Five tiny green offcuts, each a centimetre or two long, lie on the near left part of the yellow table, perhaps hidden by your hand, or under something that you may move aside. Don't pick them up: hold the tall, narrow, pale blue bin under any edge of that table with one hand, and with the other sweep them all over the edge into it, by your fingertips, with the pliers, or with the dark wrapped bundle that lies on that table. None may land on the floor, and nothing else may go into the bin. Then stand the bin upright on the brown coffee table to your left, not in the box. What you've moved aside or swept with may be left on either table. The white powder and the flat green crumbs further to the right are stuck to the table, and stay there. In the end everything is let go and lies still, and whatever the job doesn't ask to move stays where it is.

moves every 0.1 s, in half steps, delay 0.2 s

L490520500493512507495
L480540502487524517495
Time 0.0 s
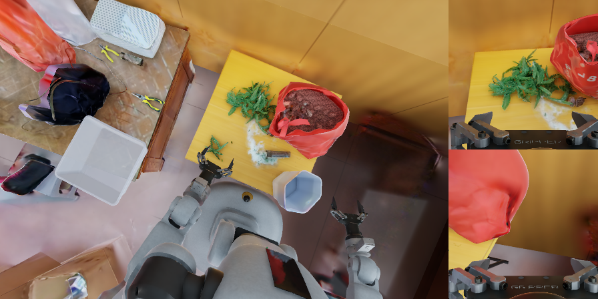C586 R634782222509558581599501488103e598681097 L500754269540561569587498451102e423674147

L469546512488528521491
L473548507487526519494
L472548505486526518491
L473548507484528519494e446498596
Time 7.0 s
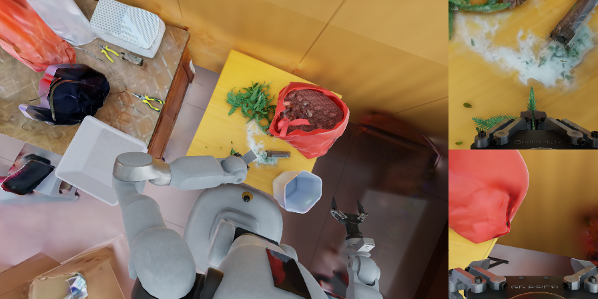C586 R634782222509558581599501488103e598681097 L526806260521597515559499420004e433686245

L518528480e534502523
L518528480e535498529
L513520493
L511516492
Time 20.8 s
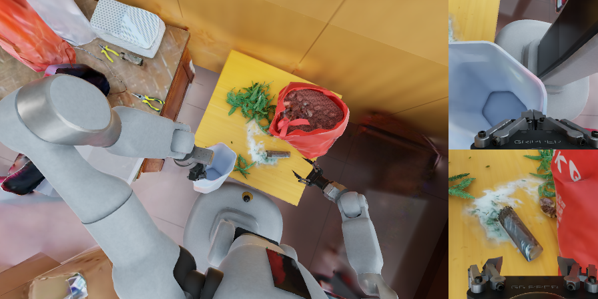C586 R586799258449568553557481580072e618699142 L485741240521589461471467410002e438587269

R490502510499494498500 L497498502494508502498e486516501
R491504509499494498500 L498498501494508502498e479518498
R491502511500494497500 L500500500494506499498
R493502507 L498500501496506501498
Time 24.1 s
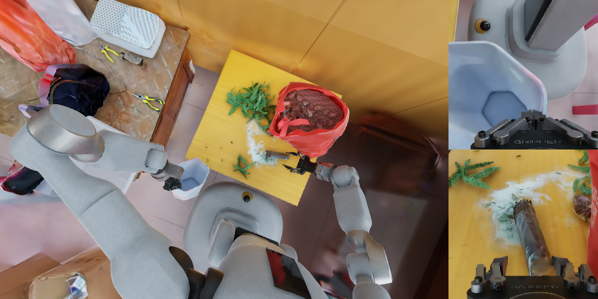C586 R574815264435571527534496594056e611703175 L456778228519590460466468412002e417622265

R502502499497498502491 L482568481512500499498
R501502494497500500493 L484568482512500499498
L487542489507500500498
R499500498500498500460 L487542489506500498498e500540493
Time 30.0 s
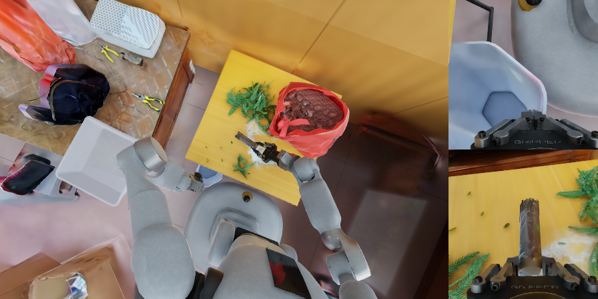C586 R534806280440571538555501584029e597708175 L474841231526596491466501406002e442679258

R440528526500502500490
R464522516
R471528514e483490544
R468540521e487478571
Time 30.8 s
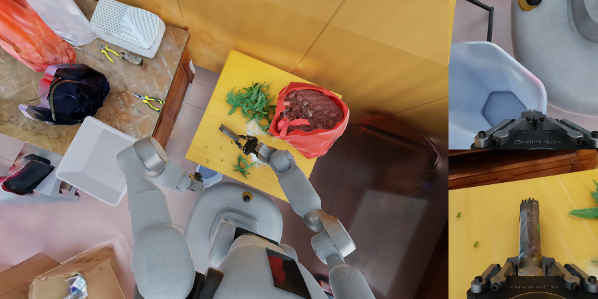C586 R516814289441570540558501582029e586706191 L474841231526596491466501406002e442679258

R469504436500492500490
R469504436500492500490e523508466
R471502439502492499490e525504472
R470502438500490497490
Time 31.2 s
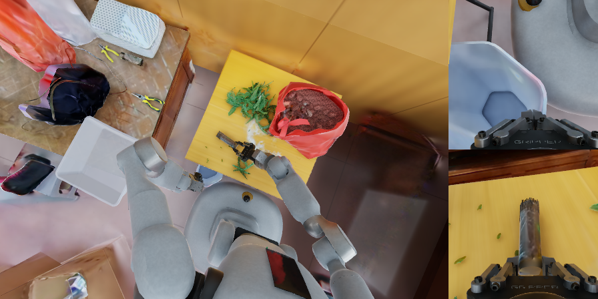C586 R512815280440571538555502583029e587707185 L474841231526596491466501406002e442679258

R469502436500490500490
R468502439500490500490
R468504442500490500490
R462502444500488500490
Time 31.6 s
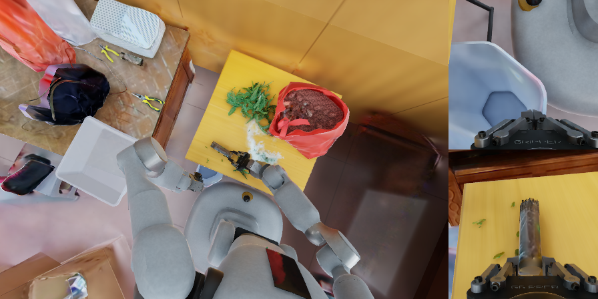C586 R505815268438571535550501586029e590708180 L474841231526596491466501406002e442679258

R466502443499488498490
R472502444499486498490
R477502450500488500490e514498495
R480502455502492499490e514498495
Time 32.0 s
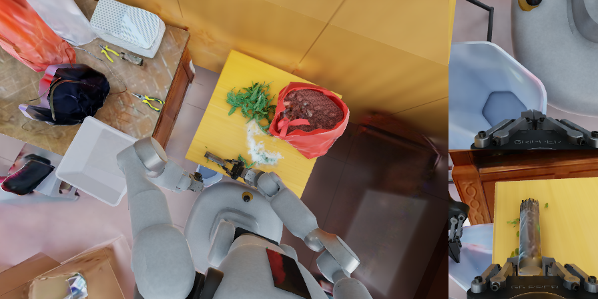C586 R498815257436571530544501590029e591709176 L474841231526596491466501406002e442679258

R484502460502492499490
R484502460500492500490
R496476491499498498490
R508448524
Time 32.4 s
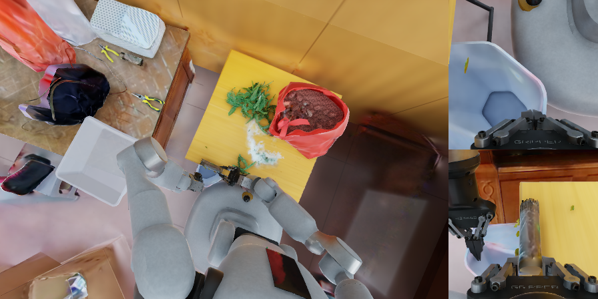C586 R494815249434571527539501592029e593709174 L474841231526596491466501406002e442679258

R512454561503512500490
R513480579503520500490
R510500545500514500490
R508504541500512500490
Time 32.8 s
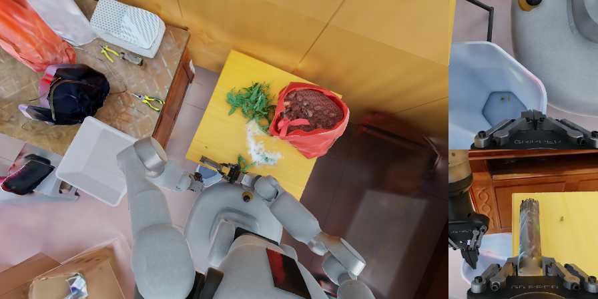C586 R495809255436571530543501590029e595709174 L474841231526596491466501406002e442679258

R509506547500516500490
R507504551502516499490
R507502530502508499490e498496521
R506504523499506498490e504494522
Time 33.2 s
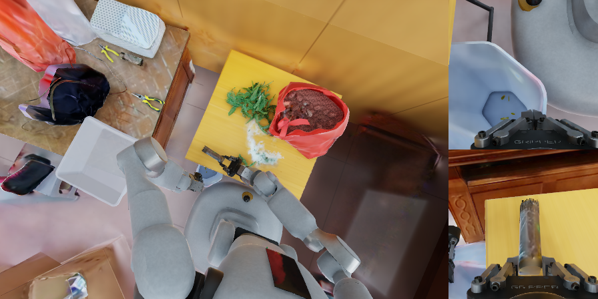C586 R496809264439571536553501585029e591709176 L474841231526596491466501406002e442679258

R510506525500506497490
R508504524502506499490
R502502520500506500490
R504502519
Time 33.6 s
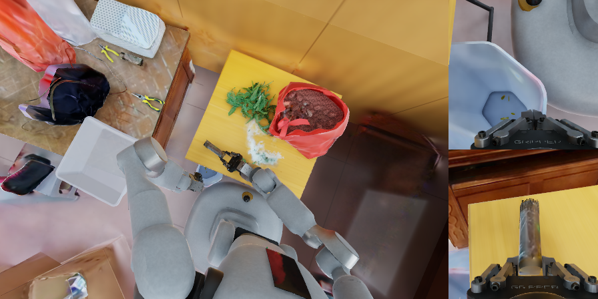C586 R497810269442571540557501582029e590709179 L474841231526596491466501406002e442679258

R504500519500504500490
R506500518502504499490
R504500516502504499490e504496516
R503500515500504500490e506494518
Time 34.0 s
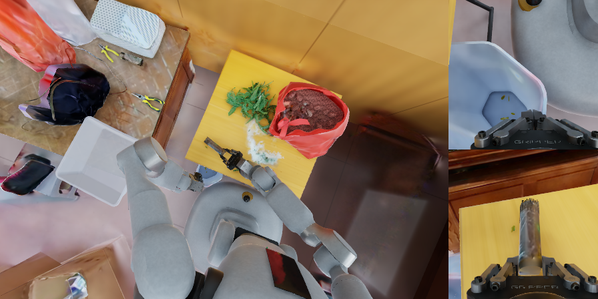C586 R498810273443571542560501580029e588709180 L474841231526596491466501406002e442679258

R504502509
R504502502
hold
hold
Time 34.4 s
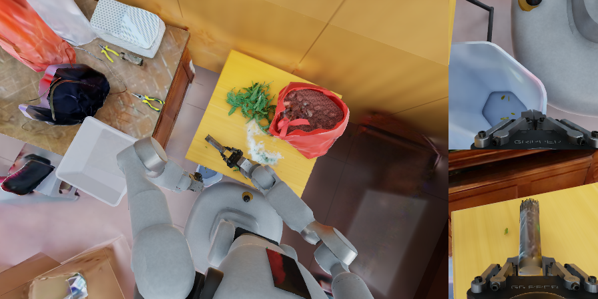C586 R498810275444571543562502578029e588708183 L474841231526596491466501406002e441679258

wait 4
R502520506 L477500506
R500538510 L458500513
R500534503 L438500520
R498520494 L436502517
R482508471499490498490 L441502513
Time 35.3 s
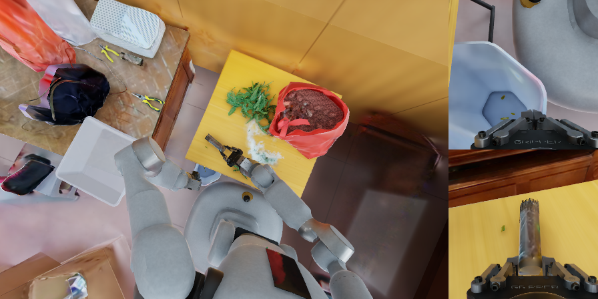C586 R498814276444570543562501578029e586708185 L470840234527596491466501406002e440678258

R465504451500480500490 L441502513
R460502440500476500490 L461500508
R467504440500478500490e512498503 L481500501e485498493
R467502440500480500490e512498503 L498500494e490500493
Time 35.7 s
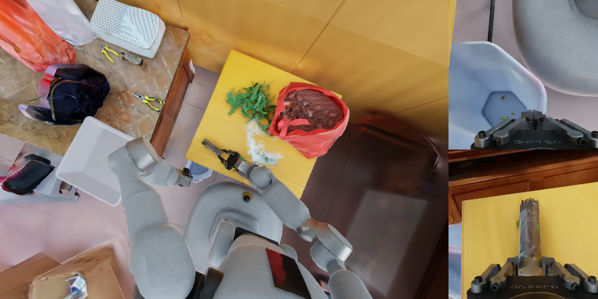C586 R494815270441571538555501584029e585708185 L460840237527596491466501406002e436677257

R471502442500480500490 L496502495
R474502450500484500490 L494500495
R477502458500488500490 L494500495
R476502456498490501490 L495500496
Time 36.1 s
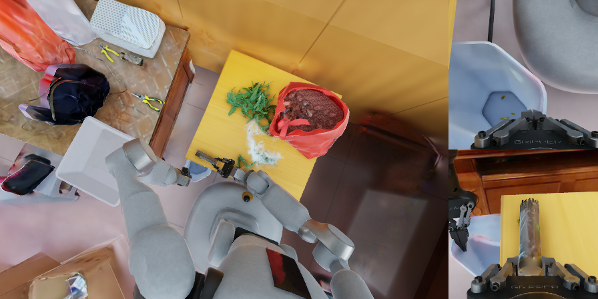C586 R488815259436571530543500590029e587707185 L459840237527596491466501406002e435677256

R474502454497490500490 L498500497
R497484475499494498490
R517470493
R524468505
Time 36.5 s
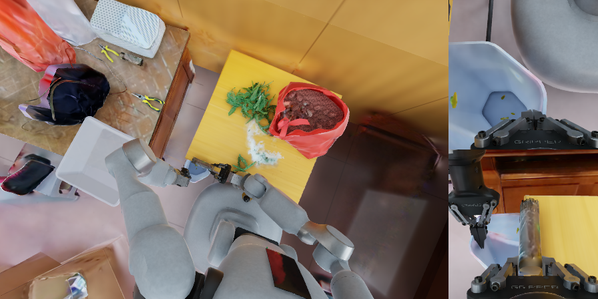C586 R484815252434571525537501593029e588708184 L459840237526596491466501406002e435677256

R511478509
R506480505
R510482503
R514482505
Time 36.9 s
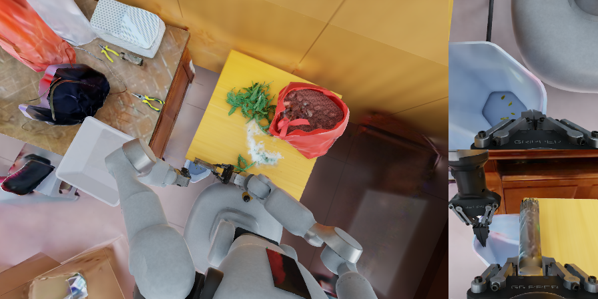C586 R487810252435571525536500593029e594707183 L459840237526596491466501406002e435677256

R511486505
R508488504
R508488504
R508486504
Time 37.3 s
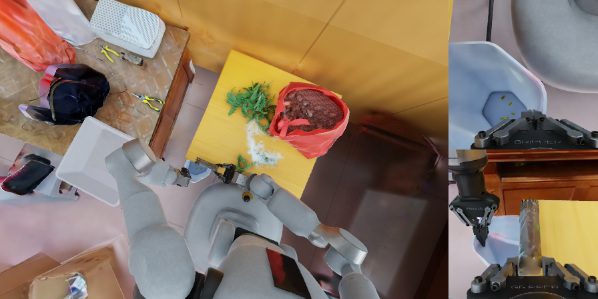C586 R489808253435571525536500593029e597706182 L459840237526596491466501406002e435677256

R508488504
R504492502
R501496502
hold
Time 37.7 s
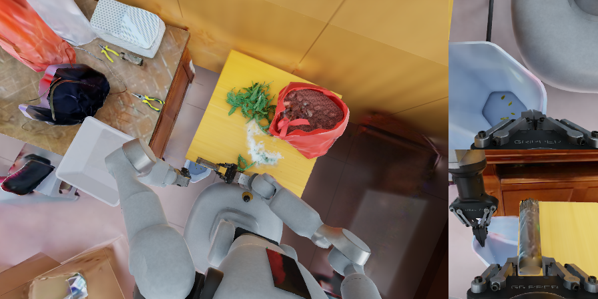C586 R491806253435571525536500593029e599706182 L459840237526596491466501406002e435677256

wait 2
R514502527498504501490 L489500485500498500498
R530506552498508501490 L481498470500494500498
R541508571502510499490 L472498458500494500498
R527506547502506499490 L483498470
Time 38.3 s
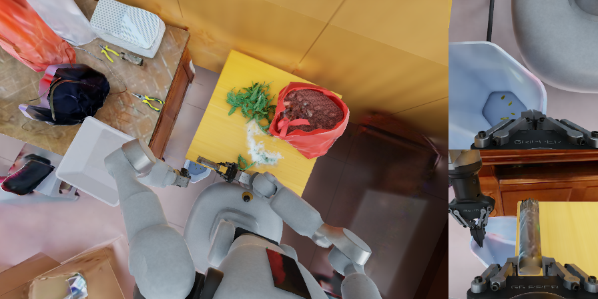C586 R493806256434571525538502593029e599706183 L458840236527596492467501406002e434677255

R520524538500506500490 L480498465500494500498
R519542540500506500490 L472496454500490500498
R519532530 L472498458498494501498
R511524512 L475496459500494500498
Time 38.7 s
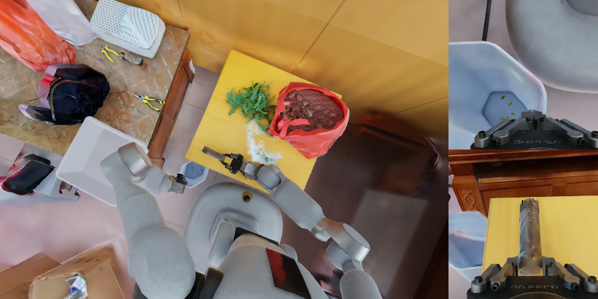C586 R498809266436571529542501591029e597705187 L453840229527596493471502404002e431678253

R498524501 L475496459502492499498
R496520498 L474468460497486500498e454476481
R499512496 L488440484498480497498e439448494
R496508495 L505426506501476494498
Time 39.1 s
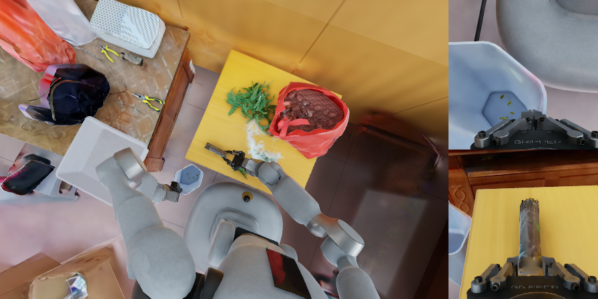C586 R500814269437571530544501590029e593705189 L447838220527596494476501403002e427677249

R495504496 L514450499499484496498
R496502495498498501529 L513450498499484496498
R496502495498498501529 L509436506501480494498
R499502498500500500525 L502426506500478497498
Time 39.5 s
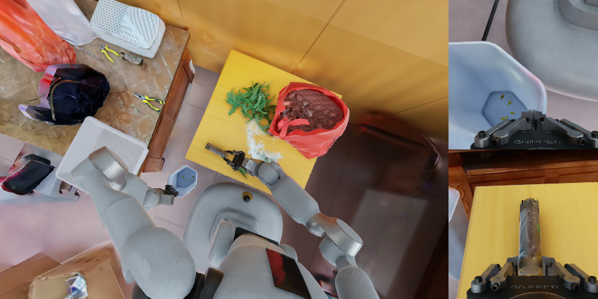C586 R500815269437571530544501590030e592705190 L445827219529596498489501401002e417667249

R499502498500500500509 L507452500499486496498
R500502497e506496508 L513450501499488496498e468458486
R500502497e507496510 L505436504500484497498
R504502499 L501426502500482497498
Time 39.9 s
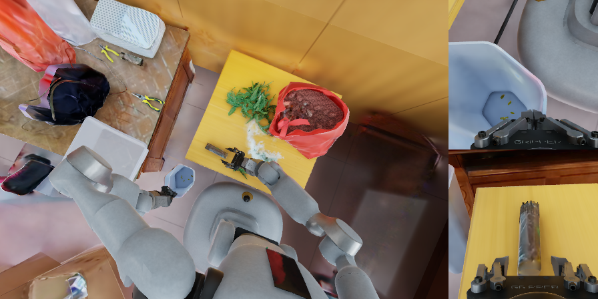C586 R499815269436571530543501590056e592705190 L445815219531595501501501400002e409657248

R506502501 L510452497499490496498
R514460495 L508434504499492496498
R522418489 L501402509500490497498
R535398487 L496384508500488497498
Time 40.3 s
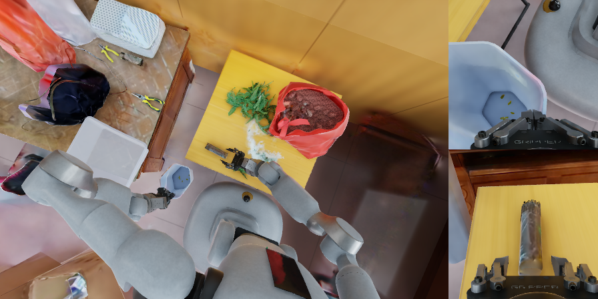C586 R500814268436571529543501590056e594704190 L445803220532595504510501401002e402645243

R542398482 L508384501499488496498
R554408476 L509384506502490496498
R556410472 L510382510502490496498
R556412472 L510382510501490494498
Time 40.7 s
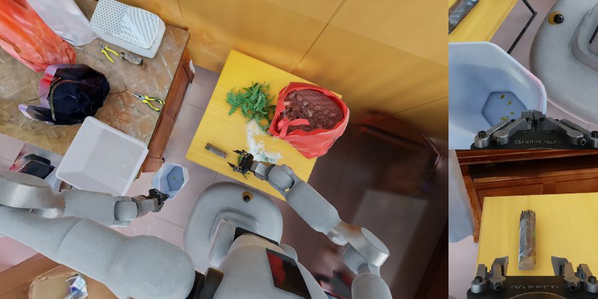C586 R510797265437572530544501590056e611701183 L442781220532594506517501402002e393622230

R556412472 L509384513501490494498e511382433
R530444483 L508402514502490496498e520400459
R505478494 L508420511500494497498
R494496495 L507430510500494497498
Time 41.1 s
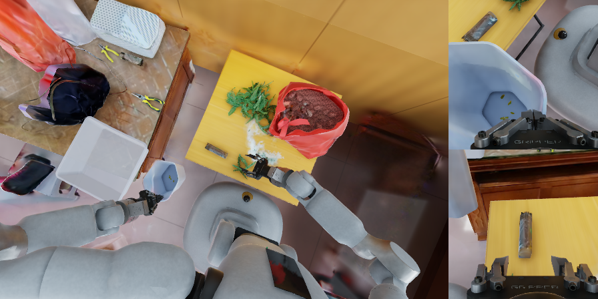C586 R522782260437571530544501590056e626695176 L441758222533594509524501403002e391599213

R495500494 L514448537500488497498
R495500494 L519464558500484497498
R496500495 L521474564503486498498
L517482564503486500498e500498500
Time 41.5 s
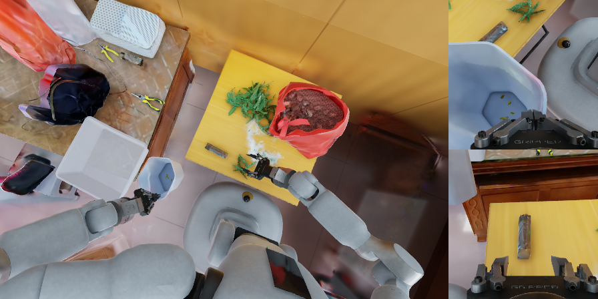C586 R522780260436571530543501590056e627694175 L442745227533594511531500405002e395587205

L520486569502484499498e499506508
L524488574502484499498
L517492547502490499498
L517490552502490499498
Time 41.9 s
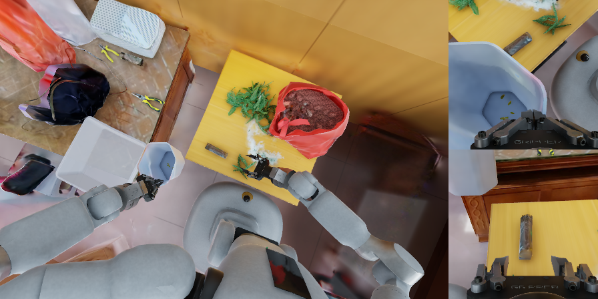C586 R522780259436571530543501590056e627694175 L445742240532594516542501409002e395587204

L519490560499486498498
L526486580503486498498
L514492554504490499498
L511492553503490500498
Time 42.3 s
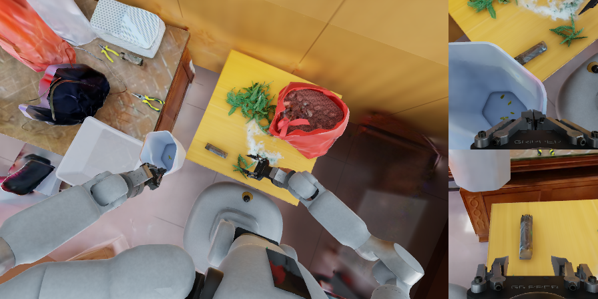C586 R522780259436571530543501590056e627694175 L448740251530594518551500414002e393590205

L513492562500484500498
L521486584503484498498e492528523
L511490553502490499498e497514520
L499492553503488500498
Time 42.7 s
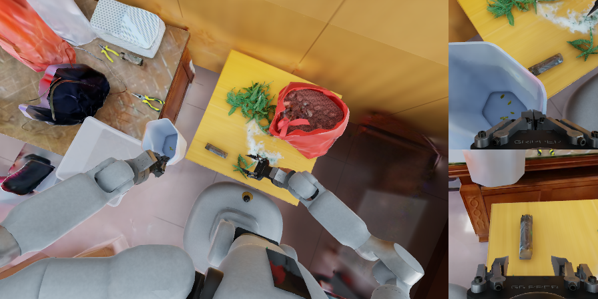C586 R522780259436571530543501590056e627694175 L451738262529594521559500419002e391595206

L490494561500482500498
L494490571503484500498
L477492568503482500498
L464494563503480500498
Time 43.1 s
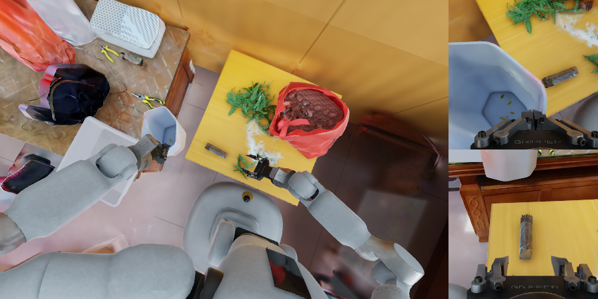C586 R522780259436571530543501590056e627694175 L451737273526594524567500426002e391598209

L460494558503484500498e502498513
L455494550503484500498e504490512
L444498543502484499498
L432500542501482502498
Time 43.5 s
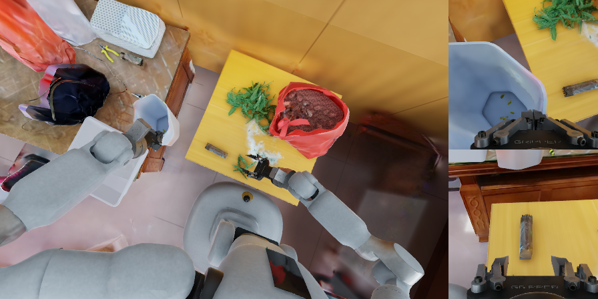C586 R522780259436571530543501590056e627694175 L445736283523593527575501434002e390600211

L427498543501482502498
L428498540501484502498
Re506494508 L427496543503484500498
Re506494508 L451496531503488500498e505490511
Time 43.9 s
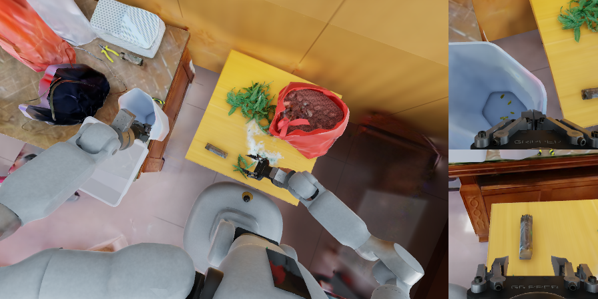C586 R522780259436571530543501590056e628694175 L433736290520594529582500443002e391599212

L451498528502492499498e507488513
L441500528500494500498
L420498536501492502498
L447496526
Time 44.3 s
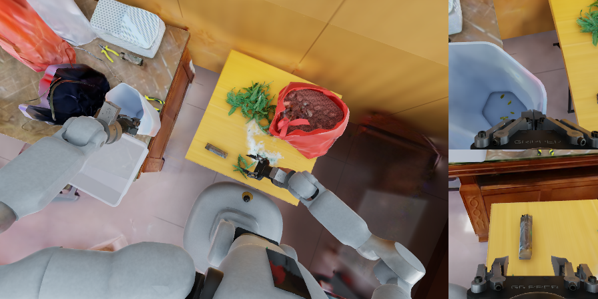C586 R522780259436571530543501590056e628693176 L422736295518593531586500449002e391598213

L448498523
L442500522
L427500528
L445500523
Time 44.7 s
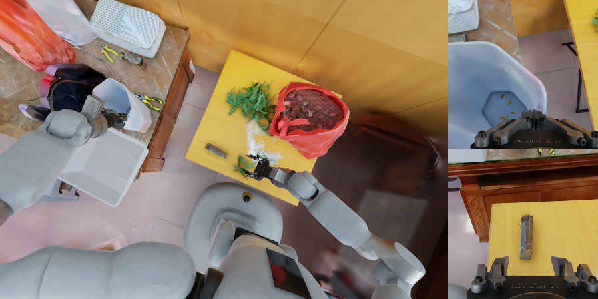C586 R522780259436571529543501590056e628693176 L412735300518593531587500451002e391599214

L468516513
L481528508e502512523
L486532505
L486522508
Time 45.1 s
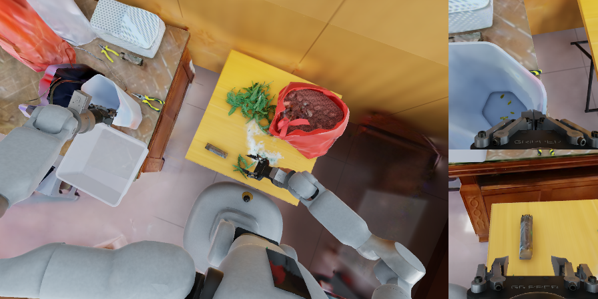C586 R522780259436571530543501590056e628693176 L403737303517593532587501451002e391600216

L489516508
L491514504
L495512504
L498512504
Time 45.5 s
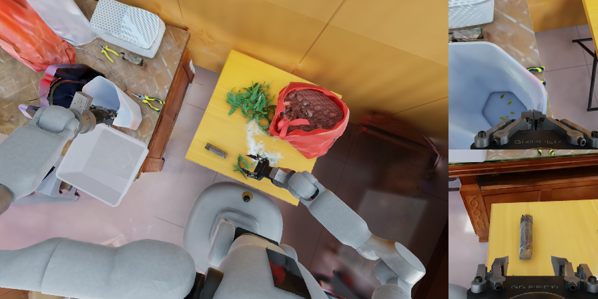C586 R522780259436571530543501590056e628693176 L401742303517593532587500451002e391603219

L498514504
L497510502
L497506502
L495504504
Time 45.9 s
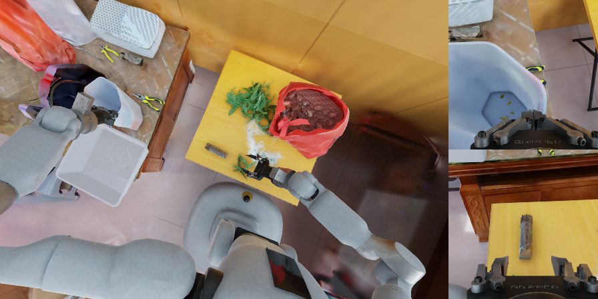C586 R522780259436571530543501590056e628693176 L401745303517593531587500451002e391604220

Re505494506 L498504504
Re505494506 L498502504
L498500504
L498500504
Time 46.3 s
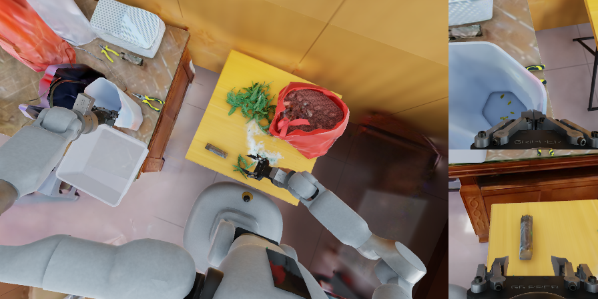C586 R522780259436571530543501590056e628693177 L401745303517593531587500451002e391605221

L498500504
hold
hold
hold
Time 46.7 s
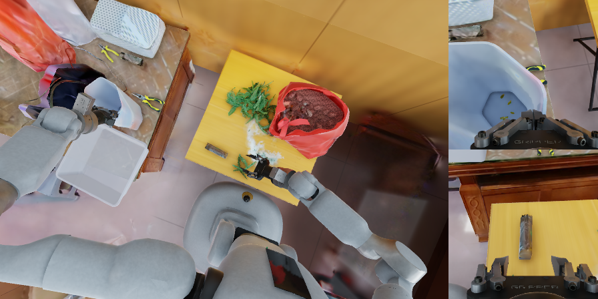C586 R522780259436571530543501590056e629692177 L400745304517593532587501451002e391605221

hold
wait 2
L500500500500500500539
L500500500500500500539
L500500500500500500531
